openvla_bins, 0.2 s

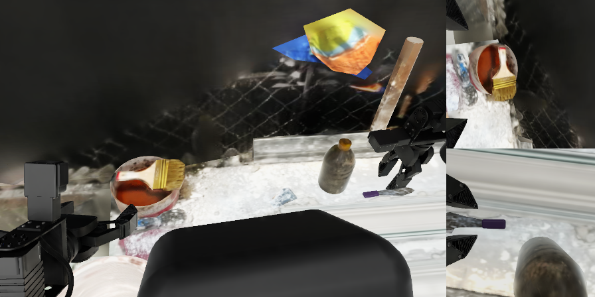R 440 80 871, -5 65 76, -19 -76 63, 38. L -220 107 607, 7 -18 98, 100 4 -7, 108. Camera 771, -4 -70 -71

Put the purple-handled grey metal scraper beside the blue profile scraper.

126 132 132 126 127 129 64 128 128 128 128 128 128 255
